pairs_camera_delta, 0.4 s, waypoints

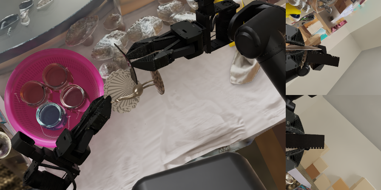R -24 -75 836, -89 38 -24, -42 -52 74, 31. L -82 11 889, 60 -80 -7, 37 35 -86, 9. Camera 1230, 0 -16 -99

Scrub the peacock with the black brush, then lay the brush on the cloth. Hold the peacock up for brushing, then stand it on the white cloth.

R: position x=+15 y=-23 z=-20 rotation rx=+12.3 ry=-1.4 rz=+6.0 grip=-31 | L: position x=-5 y=+2 z=-5 rotation rx=-7.0 ry=+9.9 rz=+2.6 grip=-9
